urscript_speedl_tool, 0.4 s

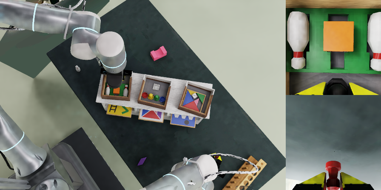R 349 1477 135, 47 66 59, -83 9 55, 14. L -117 1353 488, 0 100 0, -100 0 8, 21. Camera 1533, 0 96 29, 100 0 0

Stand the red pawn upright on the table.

speedl(in_tool([0.045, 0.001, 0.040, 0.01, 0.03, 0.25]), a=5) # right
rq_move(255) # right
speedl(in_tool([0.000, 0.000, 0.000, 0.00, 0.00, 0.00]), a=5) # left
rq_move(255) # left
